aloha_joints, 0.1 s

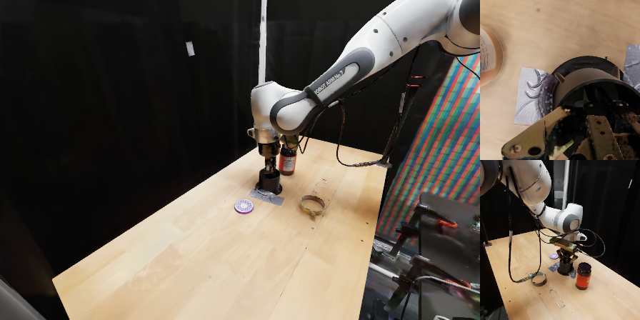R joints -5 48 19 -88 -19 124 -4, 656 108 38, -13 -5 -99, -42 91 1, 8. Camera 343 647 469, 58 -66 -49, -75 -66 -1
[-0.089, 0.832, 0.323, -1.532, -0.333, 2.170, -0.076, 0.09]

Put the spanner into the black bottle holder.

[-0.089, 0.832, 0.323, -1.532, -0.334, 2.171, -0.076, 0.03]
